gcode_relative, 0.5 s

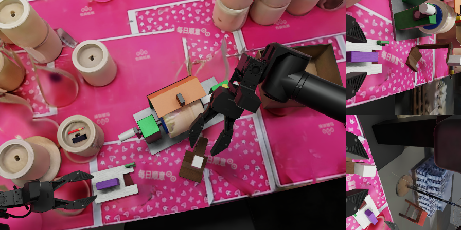R 295 -78 238, -61 56 -56, 55 81 21, 56. L 275 276 102, -1 -82 -57, -100 1 1, 54. Camera 213 28 1021, 24 -6 -97, -25 -97 0

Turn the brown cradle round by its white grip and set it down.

T1 G91 G1 X-3.2 Y0.2 Z-7.1 A-4.4 B6.1 C1.2 S60.8
T2 G91 G1 X0.0 Y0.0 Z0.0 A0.0 B0.0 C0.0 S55.0
